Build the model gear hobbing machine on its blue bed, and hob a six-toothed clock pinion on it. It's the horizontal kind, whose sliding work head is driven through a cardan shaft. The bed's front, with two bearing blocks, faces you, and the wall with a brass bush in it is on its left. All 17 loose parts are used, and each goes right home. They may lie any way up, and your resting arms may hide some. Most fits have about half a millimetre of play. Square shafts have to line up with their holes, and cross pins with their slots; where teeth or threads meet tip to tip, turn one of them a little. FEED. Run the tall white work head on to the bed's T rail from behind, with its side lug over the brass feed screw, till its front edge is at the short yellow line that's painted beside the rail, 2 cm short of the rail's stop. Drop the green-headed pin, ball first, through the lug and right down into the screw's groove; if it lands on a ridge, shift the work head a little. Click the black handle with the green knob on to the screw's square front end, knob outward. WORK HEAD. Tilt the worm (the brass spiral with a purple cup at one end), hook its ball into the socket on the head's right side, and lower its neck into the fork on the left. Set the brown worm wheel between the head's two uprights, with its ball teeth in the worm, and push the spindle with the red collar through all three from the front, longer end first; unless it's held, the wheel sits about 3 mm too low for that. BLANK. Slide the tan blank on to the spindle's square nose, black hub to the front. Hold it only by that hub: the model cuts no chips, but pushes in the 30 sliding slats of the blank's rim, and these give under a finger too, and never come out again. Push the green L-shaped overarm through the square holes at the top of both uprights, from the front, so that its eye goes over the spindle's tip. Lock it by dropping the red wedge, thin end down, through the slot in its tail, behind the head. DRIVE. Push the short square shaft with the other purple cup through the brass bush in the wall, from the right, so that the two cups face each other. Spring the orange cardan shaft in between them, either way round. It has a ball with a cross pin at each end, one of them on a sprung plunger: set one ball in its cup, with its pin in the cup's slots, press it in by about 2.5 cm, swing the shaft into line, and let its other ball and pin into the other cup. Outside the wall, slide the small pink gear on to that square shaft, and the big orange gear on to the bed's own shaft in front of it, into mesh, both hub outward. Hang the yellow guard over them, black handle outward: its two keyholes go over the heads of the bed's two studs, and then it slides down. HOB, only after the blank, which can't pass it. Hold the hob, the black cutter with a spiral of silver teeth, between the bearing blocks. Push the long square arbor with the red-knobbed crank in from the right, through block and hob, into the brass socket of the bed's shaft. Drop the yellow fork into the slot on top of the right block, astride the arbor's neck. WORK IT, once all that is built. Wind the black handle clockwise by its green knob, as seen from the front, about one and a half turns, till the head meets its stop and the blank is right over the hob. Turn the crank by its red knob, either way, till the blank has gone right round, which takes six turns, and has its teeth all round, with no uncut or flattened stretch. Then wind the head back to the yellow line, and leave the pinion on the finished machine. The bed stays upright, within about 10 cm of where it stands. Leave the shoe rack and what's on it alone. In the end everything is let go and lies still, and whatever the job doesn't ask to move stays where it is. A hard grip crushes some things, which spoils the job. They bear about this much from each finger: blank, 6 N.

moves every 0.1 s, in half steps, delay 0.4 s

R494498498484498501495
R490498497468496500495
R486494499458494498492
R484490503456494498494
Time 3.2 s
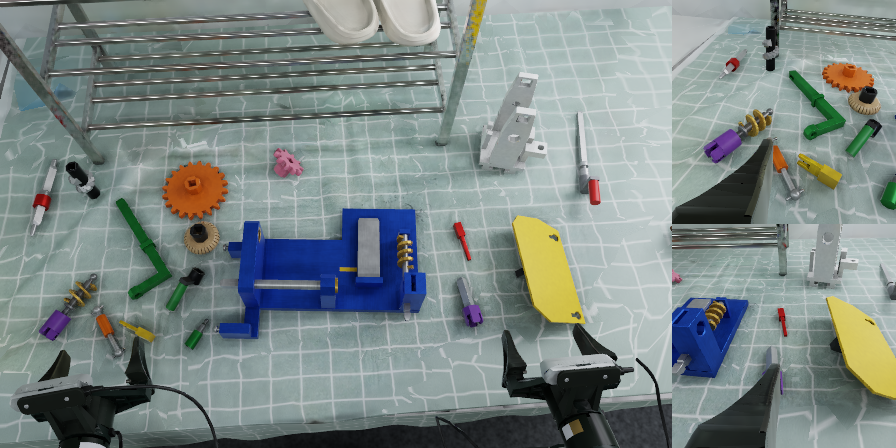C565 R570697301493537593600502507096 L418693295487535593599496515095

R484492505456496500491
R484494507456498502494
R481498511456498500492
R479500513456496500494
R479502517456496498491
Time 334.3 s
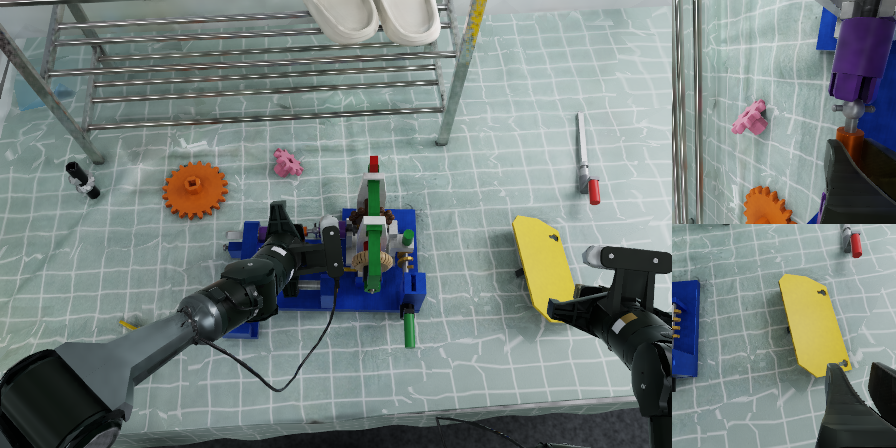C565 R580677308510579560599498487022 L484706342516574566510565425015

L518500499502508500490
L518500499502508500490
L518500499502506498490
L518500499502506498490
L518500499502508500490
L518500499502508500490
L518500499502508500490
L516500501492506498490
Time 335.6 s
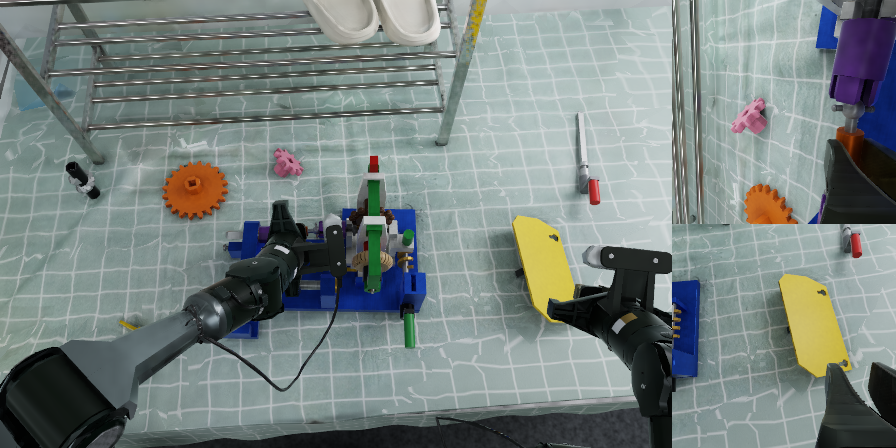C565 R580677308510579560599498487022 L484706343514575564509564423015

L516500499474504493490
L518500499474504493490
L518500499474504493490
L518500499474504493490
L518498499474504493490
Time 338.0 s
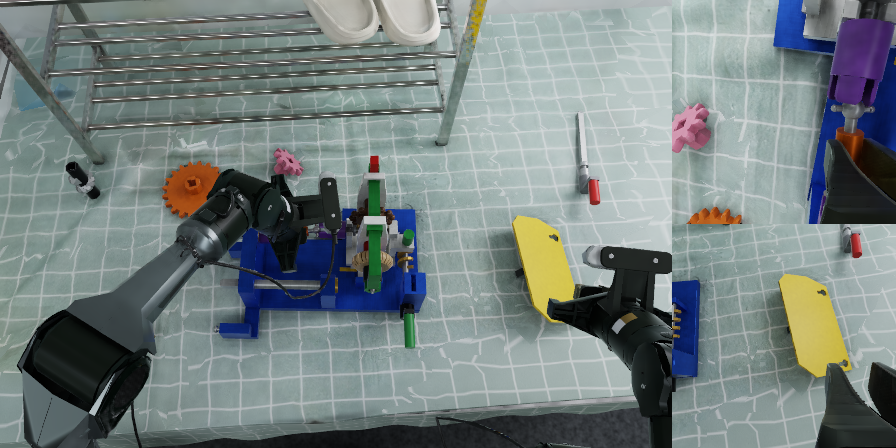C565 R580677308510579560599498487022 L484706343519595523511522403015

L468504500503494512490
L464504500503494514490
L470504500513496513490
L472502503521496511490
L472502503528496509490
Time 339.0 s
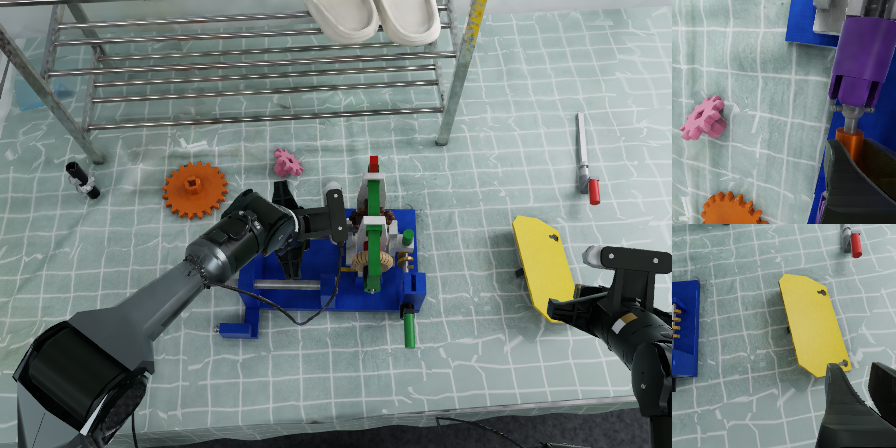C565 R580677308510579560599498487022 L484706343513592537511536407015

L468506498499496510490
L468506498500496508490
L468508498500496508490
L468508498497496510490
L470506498497496510490
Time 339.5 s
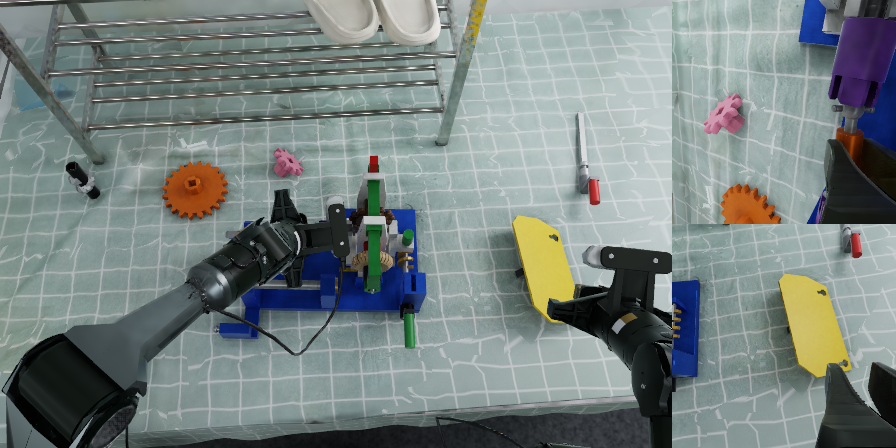C565 R580677308510579560599498487022 L484706343511586549511548413015

L472506499498496508490
L474506499498496508490
L480506499498498506490
L480506499498498506490
L480506499498498506490
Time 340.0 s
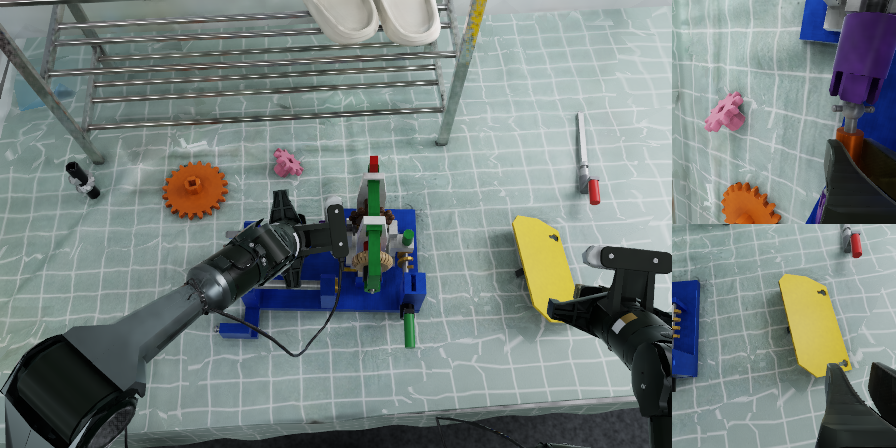C565 R580677308510579560599498487022 L483706343511586550511549413015

L488504499496498506490
L496502498492498508490
L502500498494498506490
L508500498494500504490
L516502499
L522500497496504498490
L518500497
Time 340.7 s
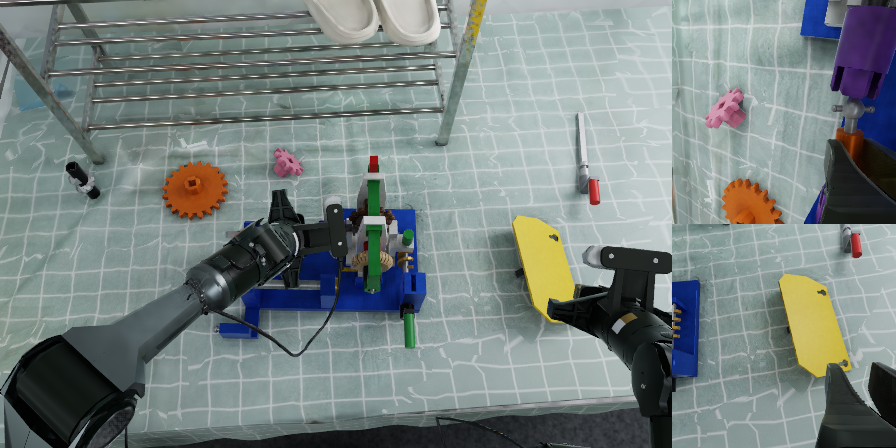C565 R580677308510579560599498487022 L483706343509587549511548413015

L512500499494502500490
L508500500492500500490
L508500500484500497490
L508500498476500495490
L508500498470502494490
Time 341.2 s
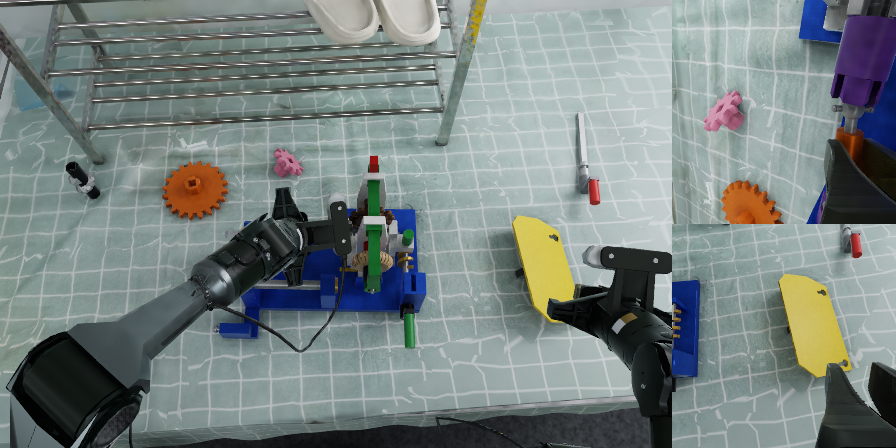C565 R580677308510579560599498487022 L484706343509587548510547412015

L510500497468502494490
L510500495468504494490
L512500495468504494490
L512498495468504494490
L512498495468504494490
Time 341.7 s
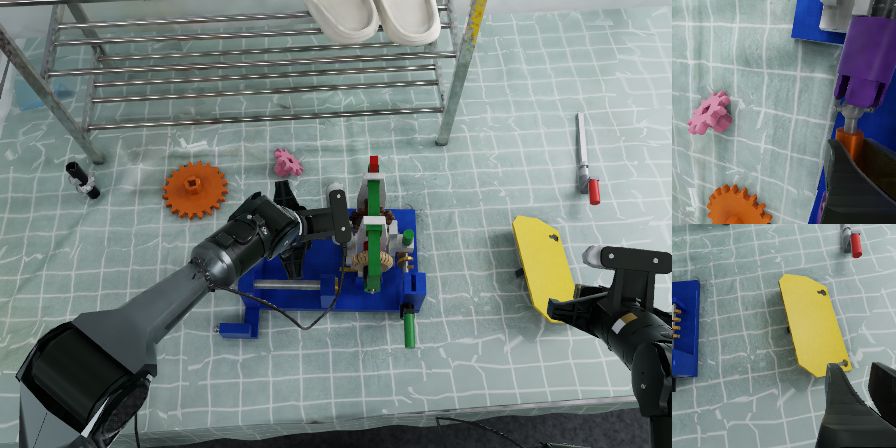C565 R580677308510579560599498487022 L484706343510593536512535407015

L512498497478504495490
L512496497490504495490
L512496497
L512496497
L512496499
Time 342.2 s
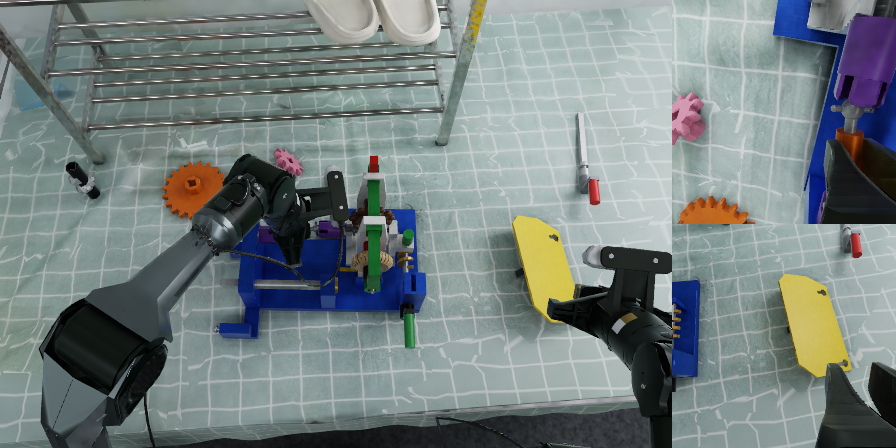C565 R580677308510579560599498487022 L484706343512598516513514402015

L512496499
L510496499
L510498499
L510498499
L508498498
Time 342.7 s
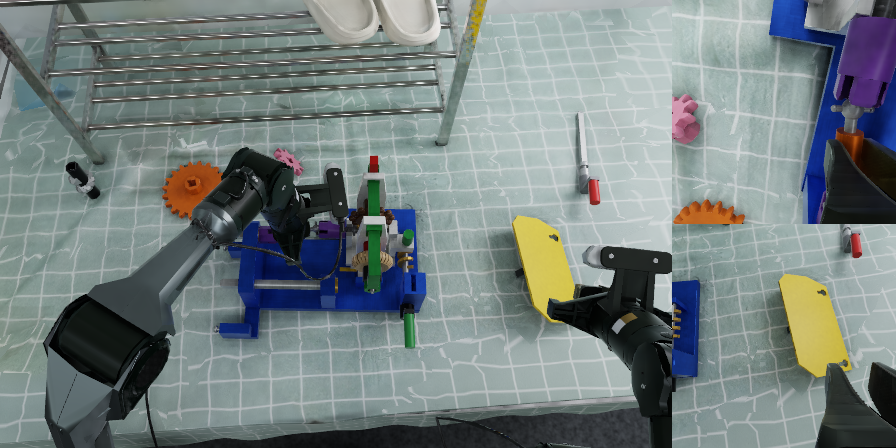C565 R580677308510579560599498487022 L484706343512598513513512401015

L508498500
L508498500
L506498500
L504498502
L504498502
L504498502
L504498502
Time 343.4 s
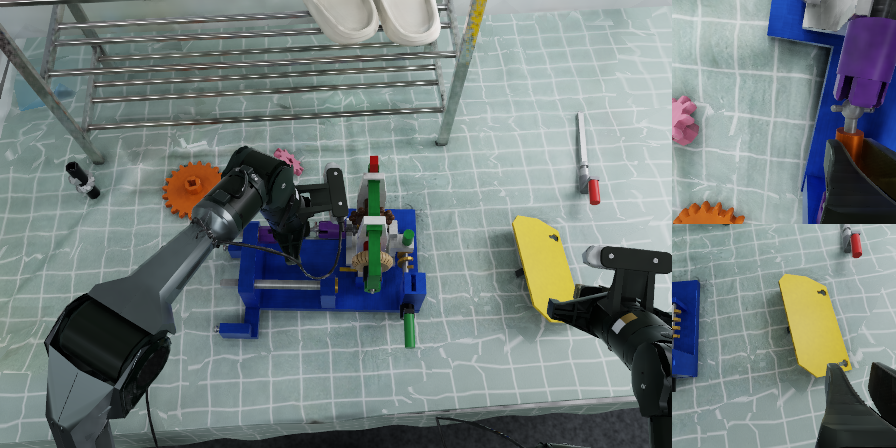C565 R580677308510579560599498487022 L484706343512598513512511401015

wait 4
L492500502502500502490
L482500501
L478502503500500504490
L472504501
L470504498500500506490
L464506500500500508490
L460506502500498508490
L458506504502498508490
L462506502502496506490
L466506500504496508490
L466506500511496511490
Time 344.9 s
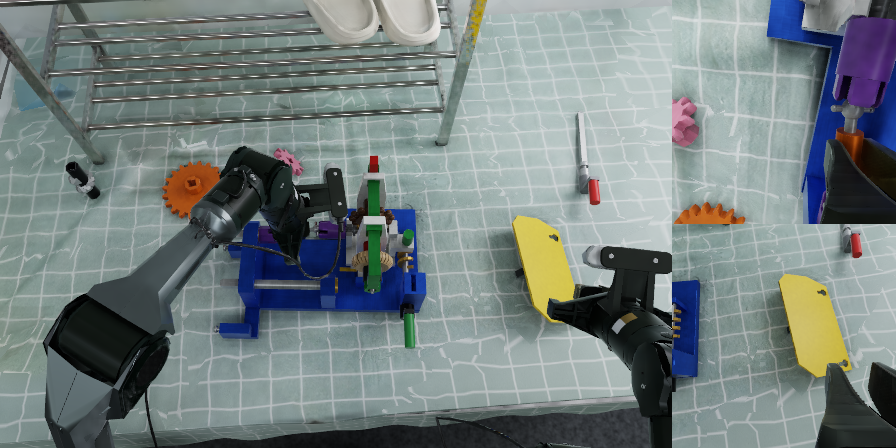C565 R580677308510579560599498487022 L484706343513598513511511401015

L466506500519496511490
L466508500525498513490
L466508500527498513490
L466508500527498513490
L466508500527496513490
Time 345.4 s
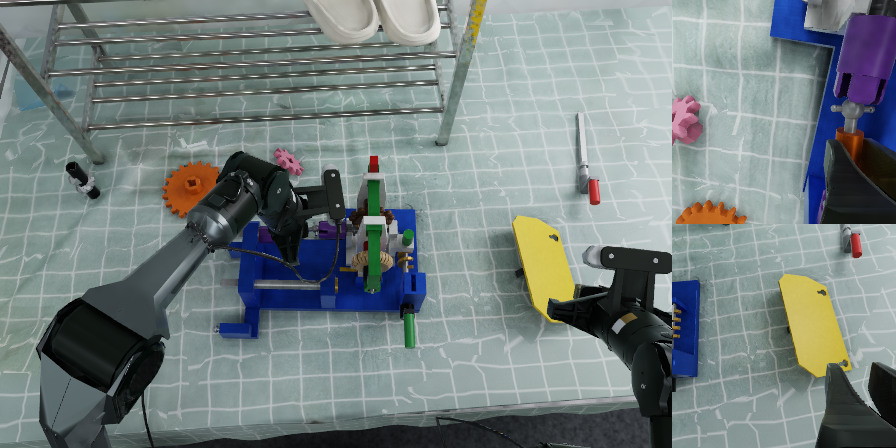C565 R580677308510579560599498487022 L484706343514598517512515402015

L466508500525496513490
L466508498525496513490
L466508498525496513490
L466508498527496513490
L468508496525496513490
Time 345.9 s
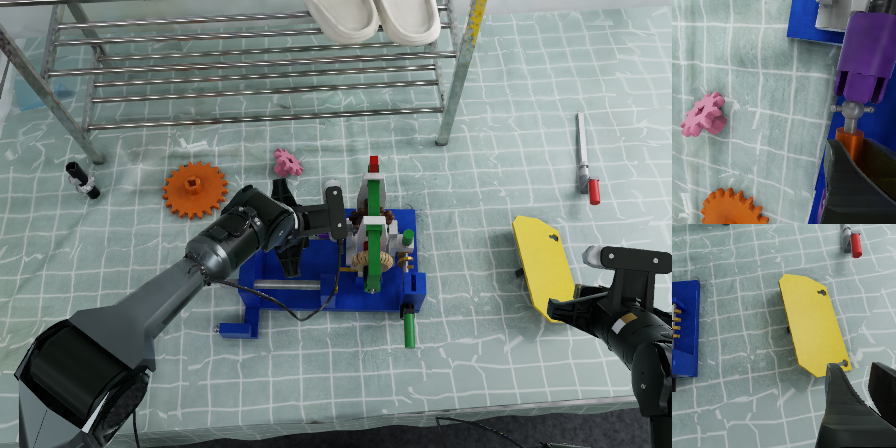C565 R580677308510579560599498487022 L483706343511593536512535407015

L466508496525496513490
L464510498515494513490
L462512498505494512490
L460512498499494512490
L460512498499494512490
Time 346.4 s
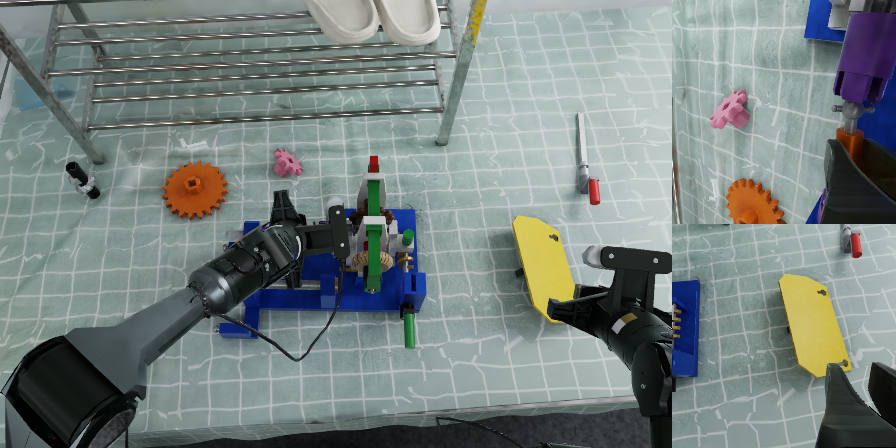C565 R580677308510579560599498487022 L483706343509584554511553416015

L460512498499494512490
L460512496497494512490
L460512496497496512490
L466510498497496510490
L472508499498496508490
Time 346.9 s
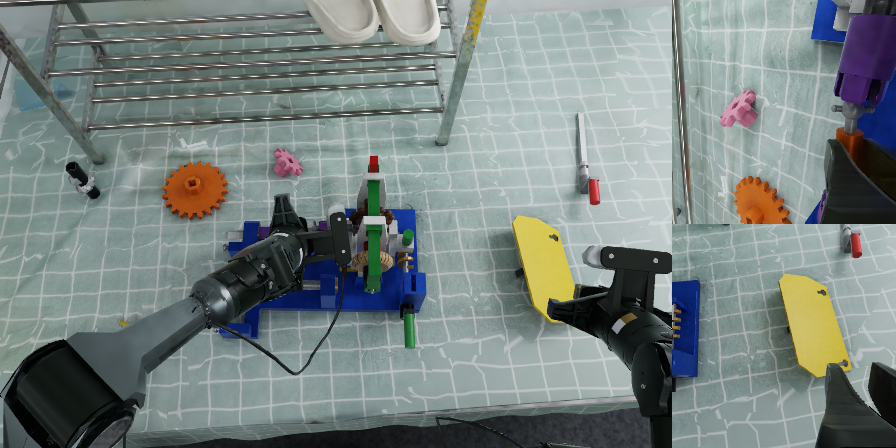C565 R580677308510579560599498487022 L484706343508581558511557419015

L480508499498496506490
L484506499498498506490
L486506499
L490508499502498506490
L494508502504496506490
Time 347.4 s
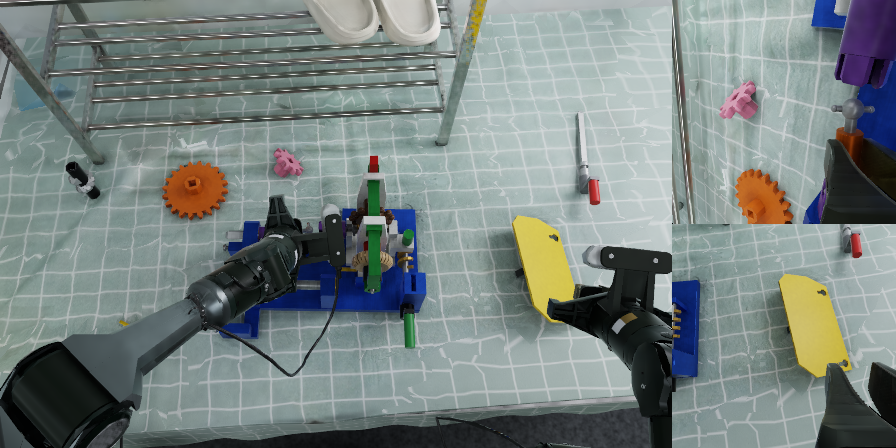C565 R580677308510579560599498487022 L481706343506581558510558419015

L496508502504496504490
L498506502504496504490
L502504504502496504490
L504502504
L506502504
L510502505
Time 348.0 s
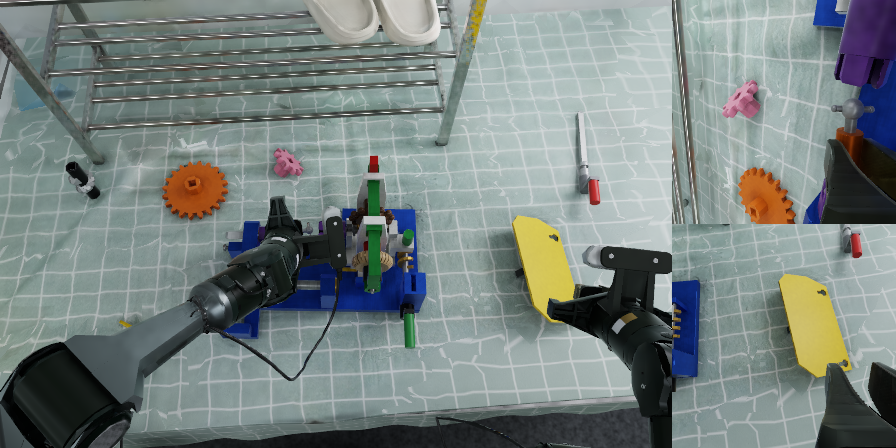C565 R580677308510579560599498487022 L481706343505579560509560420015

L514502503
L516502501498500498490
L518502499
L518500499496502498490
L518500501
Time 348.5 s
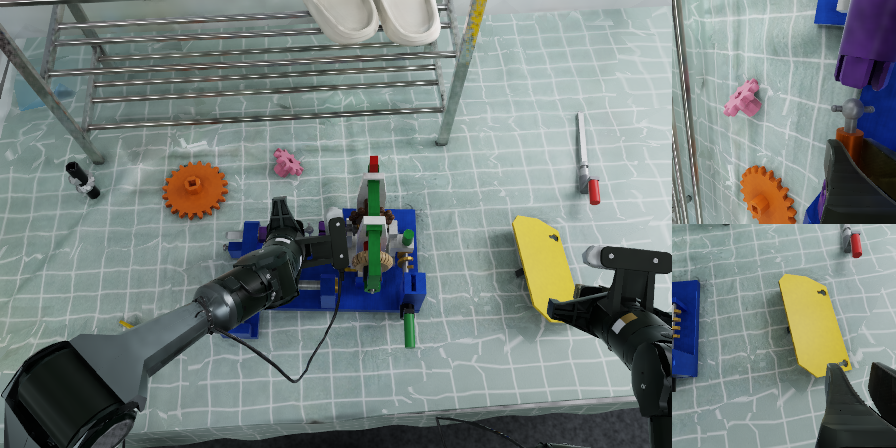C565 R580677308510579560599498487022 L481706343503579561509561421015

L516498501498502498490
L512498501
L510498501
L510498503
L510498503
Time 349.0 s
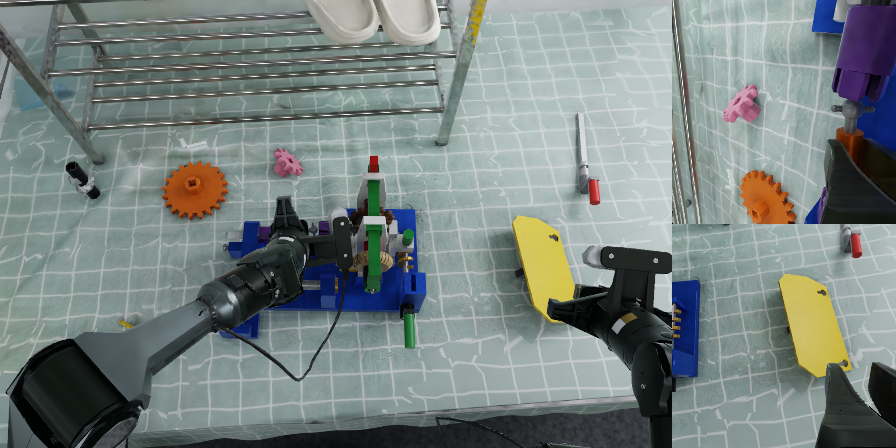C565 R580677308510579560599498487022 L483707343504580560508560420015

L510498501
L510498501
L508498500
L504498500
hold
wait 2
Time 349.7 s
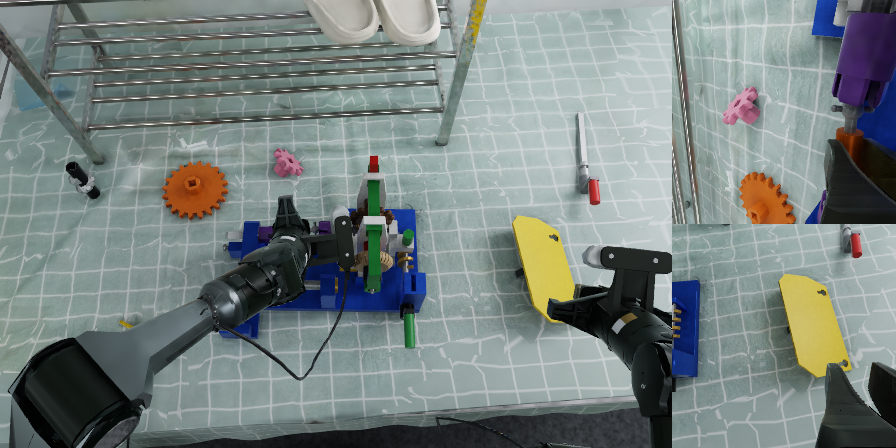C565 R580677308510579560599498487022 L484706343504580560509560420015

L506498498500502498490
L510496497500504496490
L510494495500504494490
L512494495500504494490
L510496497500502496490
L508498498498500498490
L510498499
L514496499
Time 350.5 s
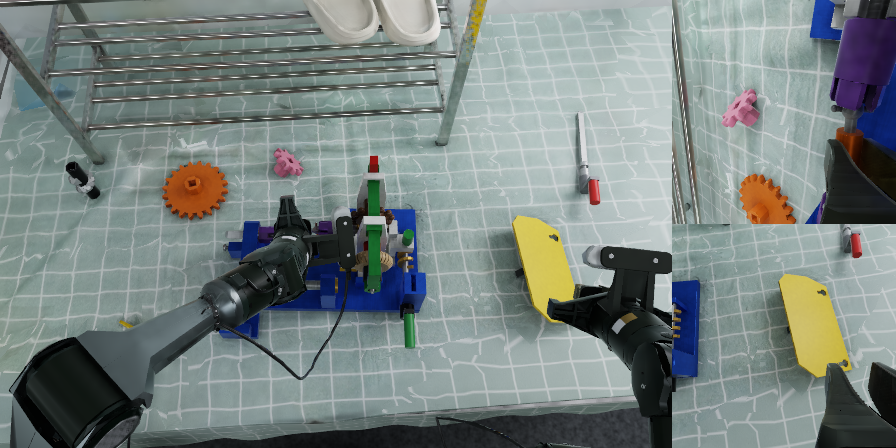C565 R580677308510579560599498487022 L484707343505580560508559420015

L510498499
L508496498500500498490
L506496498
L506498498
L504498498
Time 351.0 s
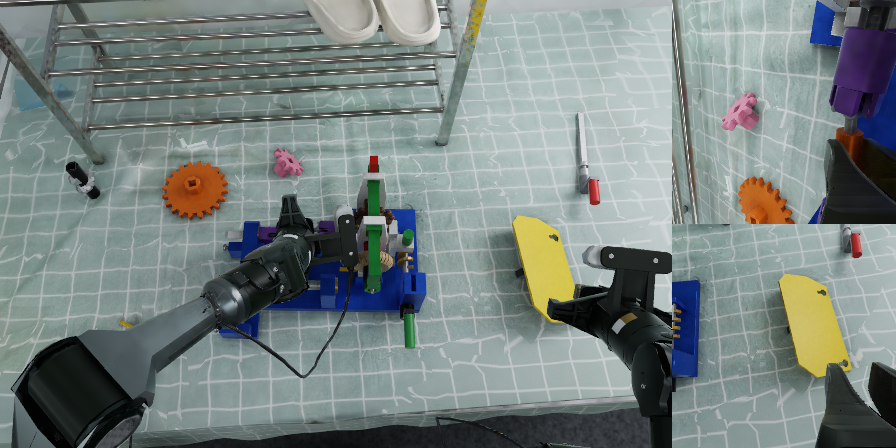C565 R580677308510579560599498487022 L485706343505581559509559419015

L504498498
L504498498
L504498498
L504498498
L504498498
L500498500500500498514
L498500500500500500508
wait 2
L504500500
L504498500
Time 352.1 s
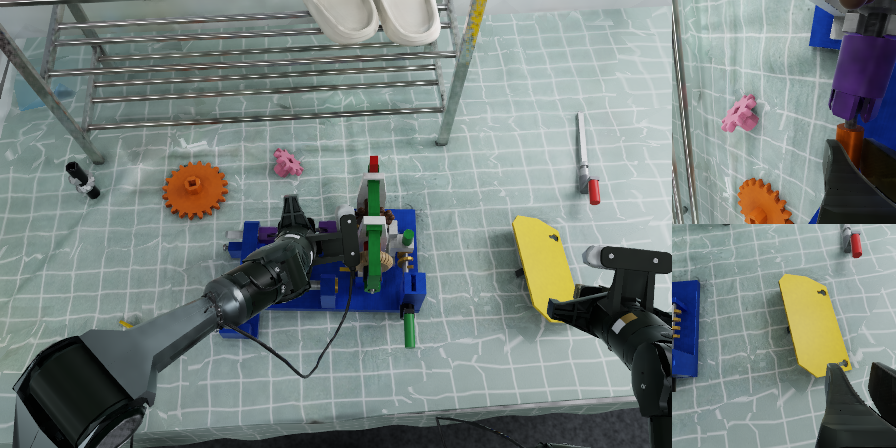C565 R580677308510579560599498487022 L486706343505581559509558419021

L504498500
L504498500
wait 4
L483468477
L465438452498500502500
L438422463494494502500
L419426482490490501500
L427462508478484499500
L446490529468480496500
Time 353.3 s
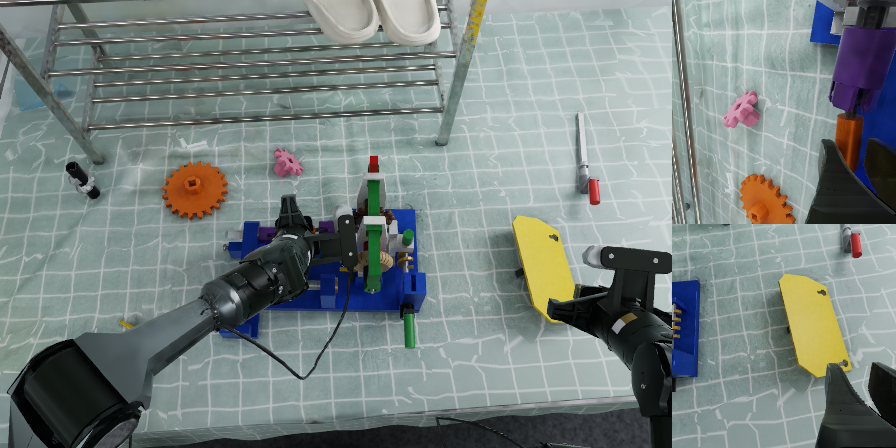C565 R580677308510579560599498487022 L484703342506580559509559420023

L468504536461482488505
L482518537457486484505
L494522536459494478505
L502522534461498472500
L510524533468504468500
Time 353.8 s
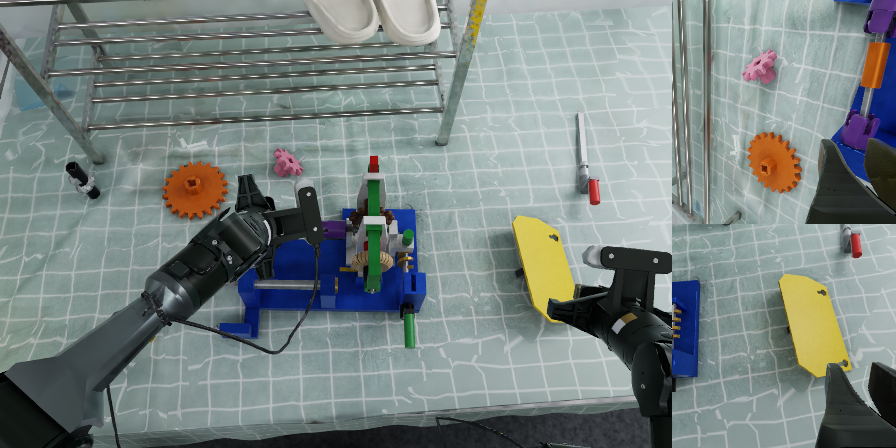C565 R580677308510579560599498487022 L472691342503586551518550415024

L518526533472506464500
L522528533478508461500
L524530535482510457500
L522532541488506455507
L521534549494504454506
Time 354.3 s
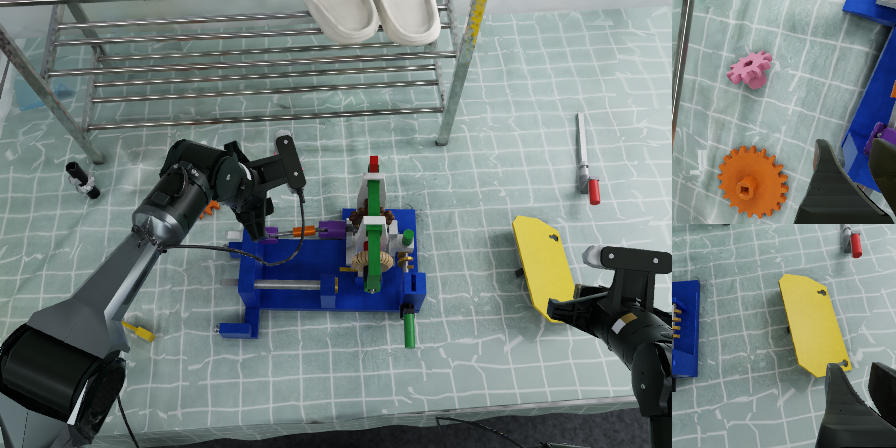C565 R580677308510579560599498487022 L471693352518594530529524407029

L513542551498496456509
L507546554502490456507
L493550556504484462500
L485550551504482468500
L484544541503484476500
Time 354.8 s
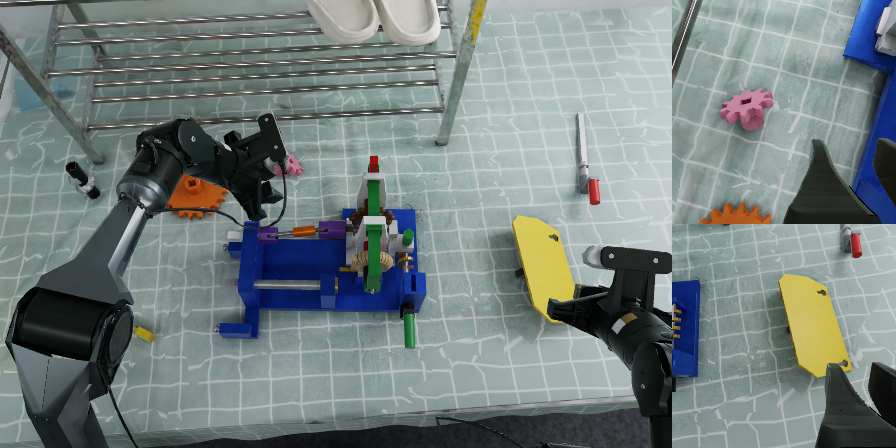C565 R580677308510579560599498487022 L475700360546586521531507405037

L482536531501486482500
L483530523501488486500
L485528517499488488500
L485526513499490490500
L487526509498492492500
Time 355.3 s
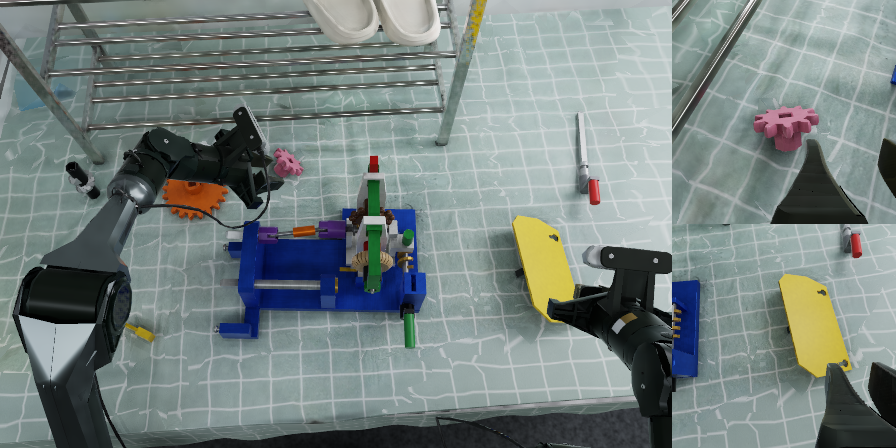C565 R580677308510579560599498487022 L473707371562572531542503409041

L490524507498494494500
L490524505496494494500
L490522505496494494500
L492522506496494494500
L494520502496496496500
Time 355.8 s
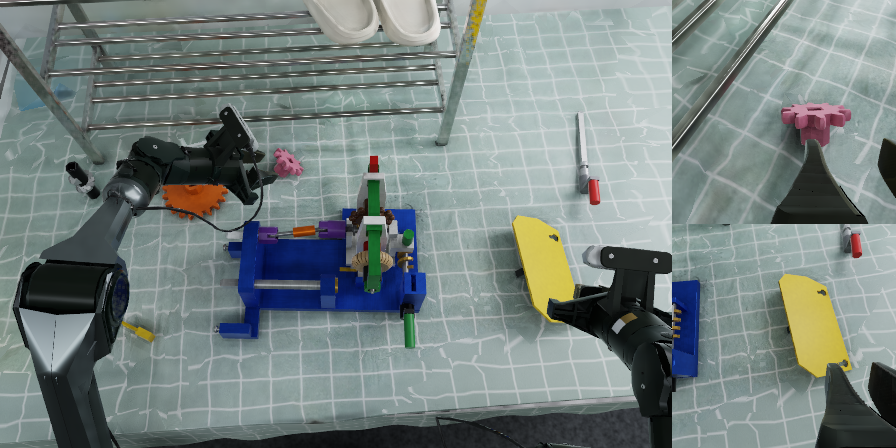C565 R580677308510579560599498487022 L469710376564567538549502413041

L498516498
L498514496
L500514494
L500514494
L500514494
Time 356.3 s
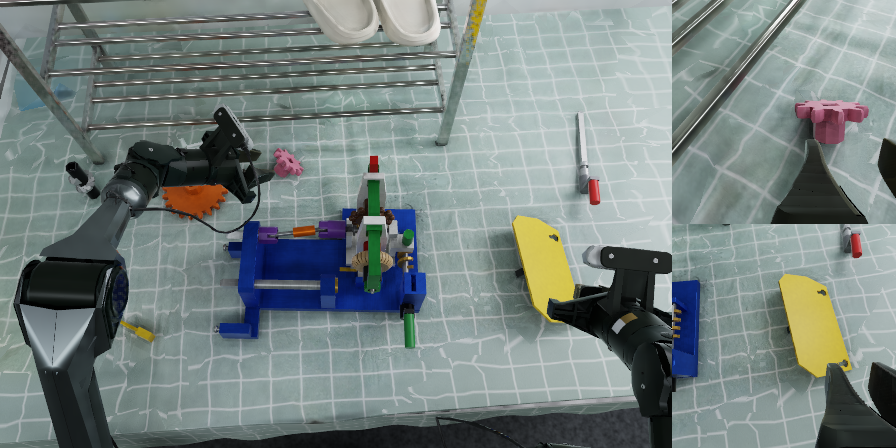C565 R580677308510579560599498487022 L468712378564566540552502415041

L500512496
L500508498
hold
hold
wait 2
L516510505502502498500
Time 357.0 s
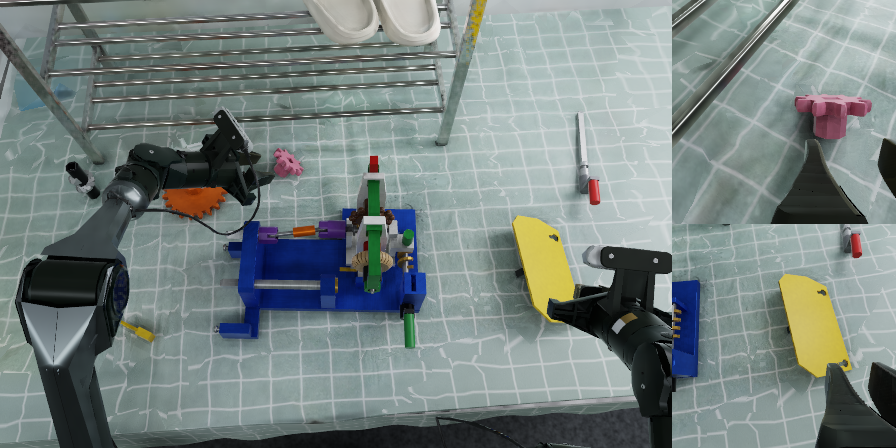C565 R580677308510579560599498487022 L468714377564566540553500415041

L529520514
L535528518
L535526522
L529516522
L523510521504498498500
L521506519
L519504519
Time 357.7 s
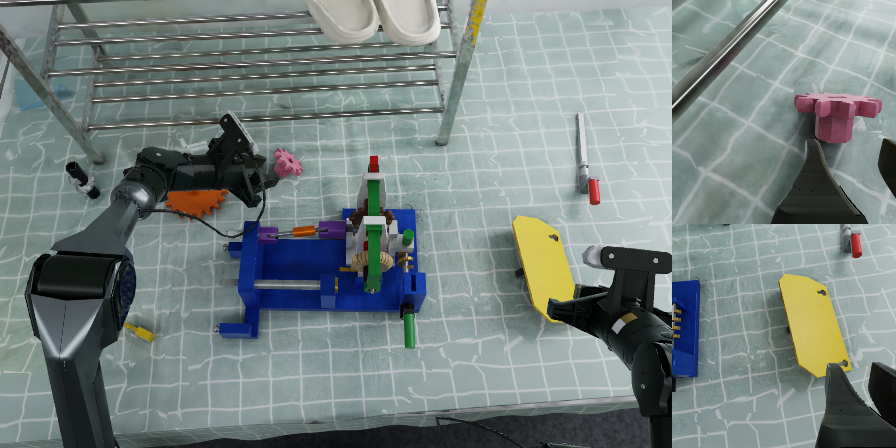C565 R580677308510579560599498487022 L470718378565566539552498415041

L517504517
L517504517
L515500515
L507498510
L502498508
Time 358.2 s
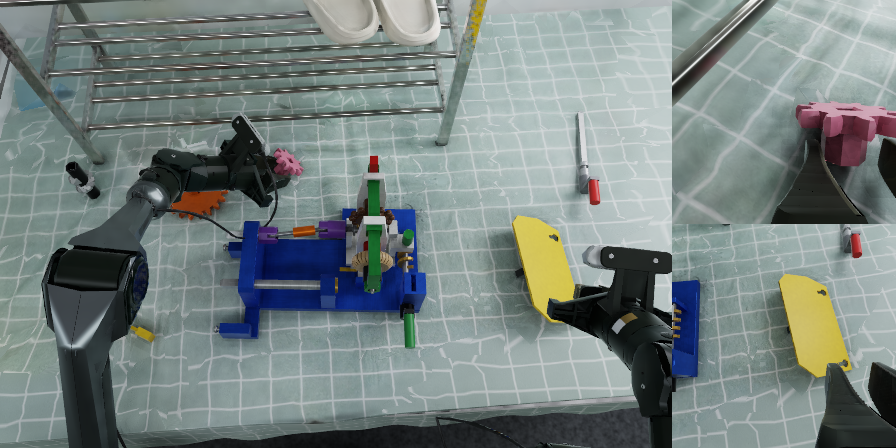C565 R580677308510579560599498487022 L474722381565565539553497415041

L502496506
L504496506
L504498504
L504498504
L504498504
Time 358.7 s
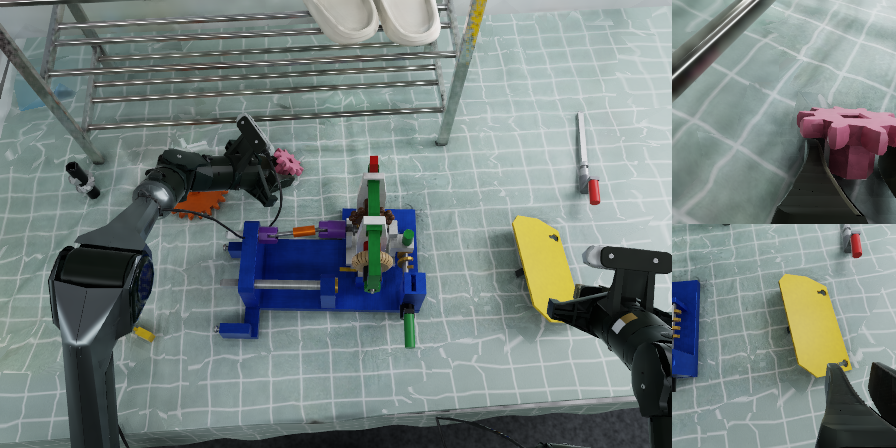C565 R580677308510579560599498487022 L475724382566565539553498415041

L502498504
L502498504
L502498502
hold
hold
hold
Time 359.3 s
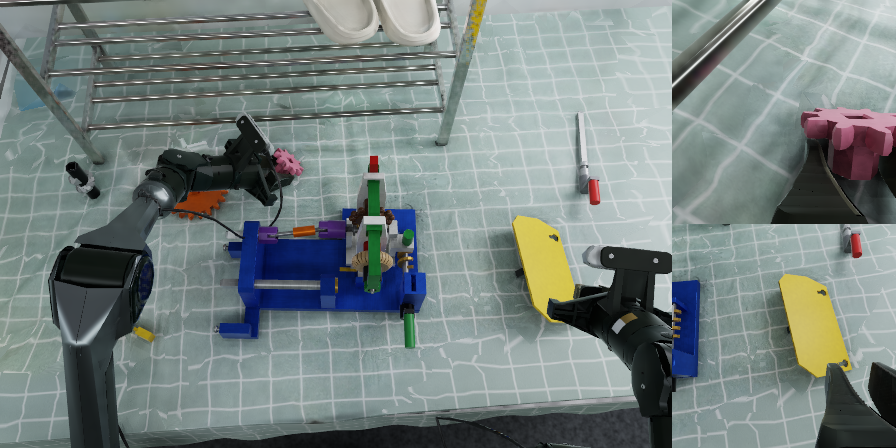C565 R580677308510579560599498487022 L475724382565565540553499415041

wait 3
L500500500500500502460
L500500500500500502460
L500500500500500502474
L500500500500500502475
L500500500500500500475
L500500500500500500475
L498454496
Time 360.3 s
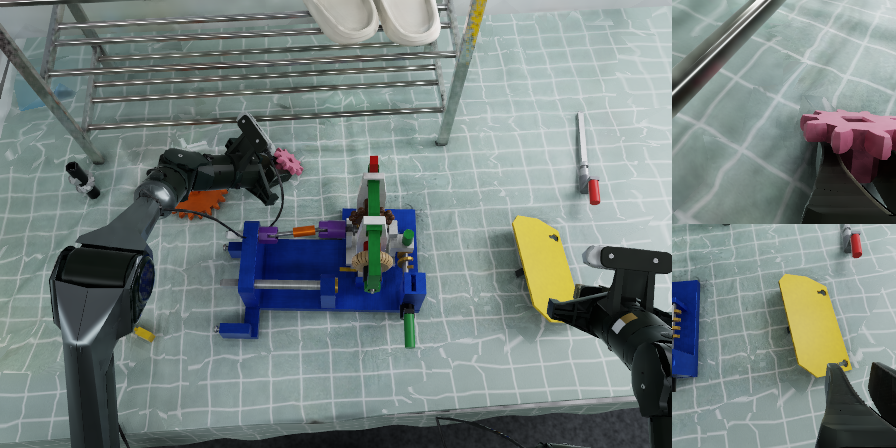C565 R580677308510579560599498487022 L475724382565565540553500415026

L496408494500504500490
L491380487502504504490
L489368481506506508490
L464404470511506521490
L444442459516506533490
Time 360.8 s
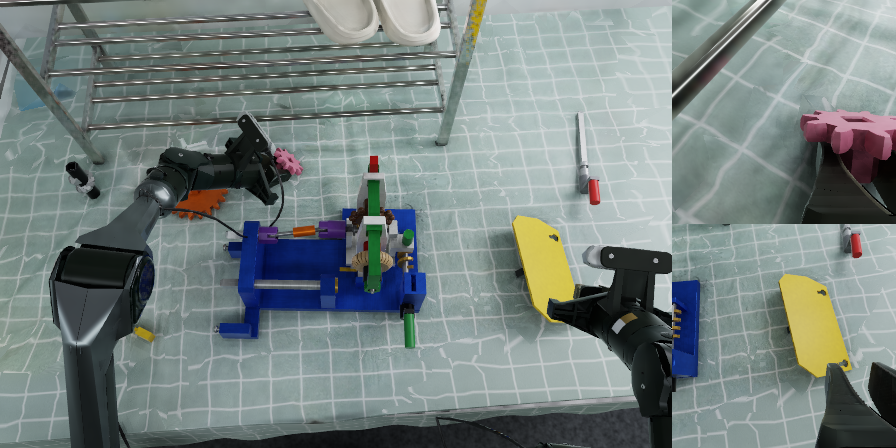C565 R580677308510579560599498487022 L475722382564566540553500415026

L435472448518508539490
L431488444518508539490
L431492444518510539490
L433494442518512539490
L433496440518514539490
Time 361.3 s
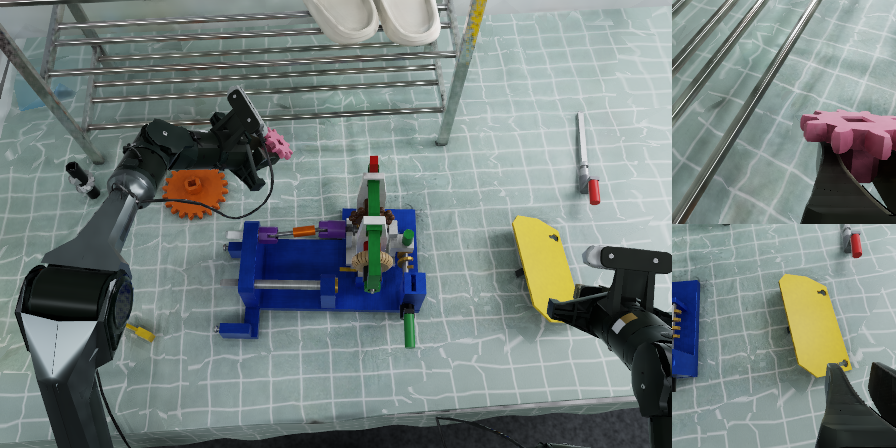C565 R580677308510579560599498487022 L471702377558570541548511413026

L435498438518514541490
L435500436518516541490
L437502435518516539490
L439506435516516537490
L441508435516516537490
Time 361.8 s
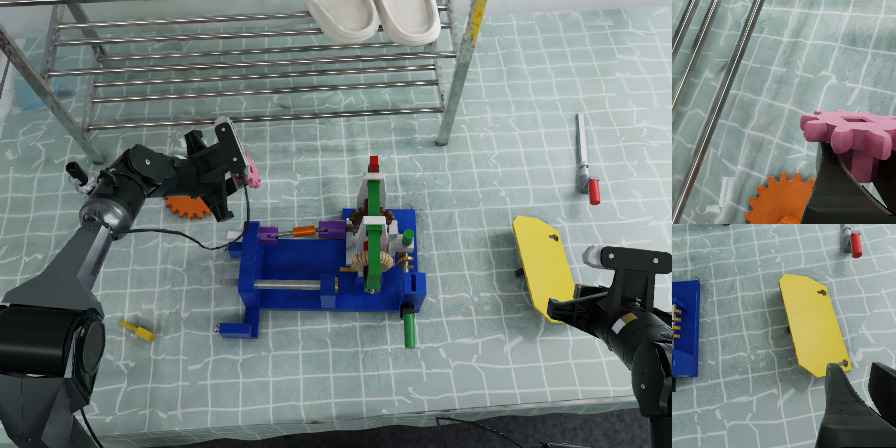C565 R580677308510579560599498487022 L459701365542579545533533412026

L447512439514516535490
L455514446512514531490
L462514454511512525490
L473508473507508514490
L493510486504504508490
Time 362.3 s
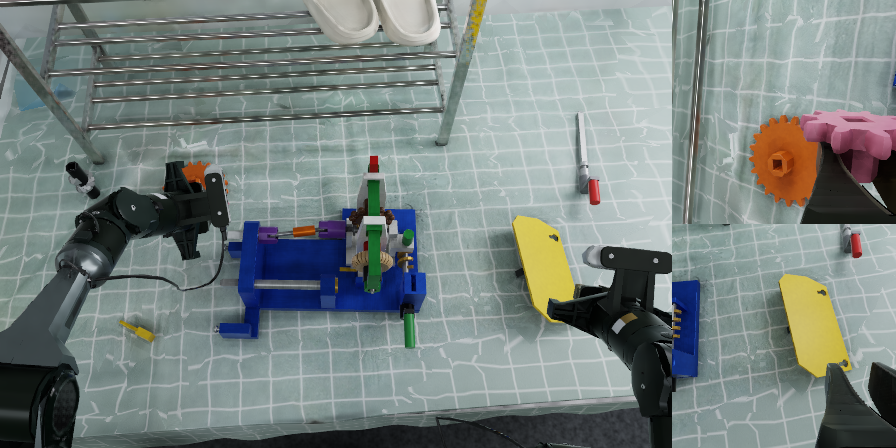C565 R580677308510579560599498487022 L448702351527583549511548413026

L506512492
L512512495
L512514493502500502490
L512516493
L510516493
